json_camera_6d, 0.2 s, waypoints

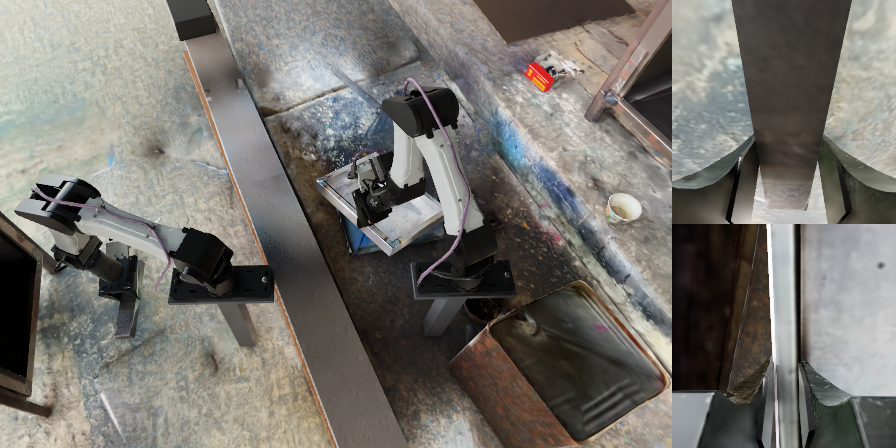R 72 -6 1295, -51 21 83, 75 -37 55, 17. L -566 196 1298, 12 42 90, 99 -15 -6, 45. Camera 1296, 3 -50 -86
{"right": {"position": [0.072, -0.006, 1.295], "rotation": [-0.422, -0.906, -0.033, 0.749, -0.369, 0.551], "gripper": 0.017}, "left": {"position": [-0.566, 0.196, 1.298], "rotation": [-0.112, -0.894, 0.434, 0.987, -0.151, -0.058], "gripper": 0.045}}

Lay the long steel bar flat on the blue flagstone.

{"right": {"position": [0.083, -0.048, 1.258], "rotation": [-0.311, -0.950, 0.012, 0.689, -0.217, 0.692], "gripper": 0.000}, "left": {"position": [-0.576, 0.096, 1.241], "rotation": [-0.121, -0.913, 0.390, 0.993, -0.104, 0.064], "gripper": 0.000}}
